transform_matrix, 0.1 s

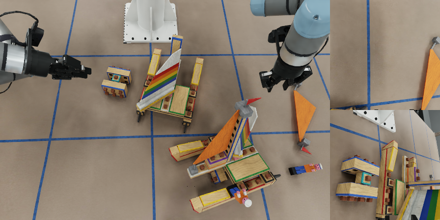R 434 -225 206, -15 79 -59, 10 61 79, 33. L 523 402 233, -1 25 -97, 3 97 25, 45. Camera 851 -9 816, -41 6 -91, 5 100 5
right matrix: -0.984 0.100 -0.149 0.434 -0.058 0.609 0.791 -0.225 0.169 0.787 -0.593 0.206; gripper: 0.033
left matrix: -0.999 0.034 -0.006 0.523 0.031 0.968 0.250 0.402 0.014 0.250 -0.968 0.233; gripper: 0.045

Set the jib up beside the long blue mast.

right matrix: -0.984 0.100 -0.149 0.434 -0.058 0.609 0.791 -0.226 0.170 0.787 -0.594 0.206; gripper: 0.032
left matrix: -0.916 -0.402 0.000 0.541 -0.380 0.866 0.326 0.517 -0.132 0.298 -0.945 0.190; gripper: 0.046
